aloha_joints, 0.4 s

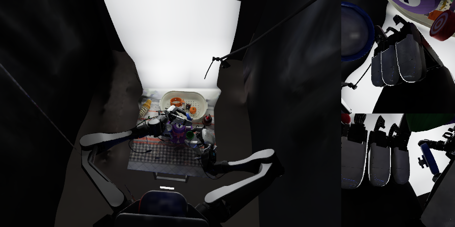R joints -52 -58 34 58 78 -58, 397 -110 107, 46 87 -17, -89 46 0, 56, tips 34 112 73, 37 31 79, 22 74 7, 37 72 -7, 50 71 -23. L joints 6 -75 55 59 48 -77, 451 -88 200, 8 -99 -13, 85 13 -50, 69, tips 21 -119 81, 21 -23 83, 19 -76 9, 34 -74 0, 49 -77 -18. Camera -94 -8 1162, 52 1 -86, 4 -100 1
[0.100, -1.304, 0.954, 1.028, 0.836, -1.346, 0.73, 0.021, -0.119, 0.081, 0.021, -0.023, 0.083, 0.019, -0.076, 0.009, 0.034, -0.074, 0.000, 0.049, -0.077, -0.018, -0.913, -1.006, 0.594, 1.020, 1.366, -1.017, 0.60, 0.034, 0.112, 0.073, 0.037, 0.031, 0.079, 0.022, 0.074, 0.007, 0.037, 0.072, -0.007, 0.050, 0.071, -0.023]

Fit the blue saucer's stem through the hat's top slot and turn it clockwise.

[0.100, -1.304, 0.954, 1.028, 0.836, -1.346, 0.26, 0.021, -0.119, 0.081, 0.021, -0.023, 0.083, 0.019, -0.076, 0.009, 0.034, -0.074, 0.000, 0.049, -0.077, -0.018, -0.912, -1.006, 0.594, 1.022, 1.366, -1.017, 0.00, 0.035, 0.108, 0.073, 0.037, 0.036, 0.078, 0.022, 0.074, 0.007, 0.037, 0.072, -0.007, 0.050, 0.071, -0.023]
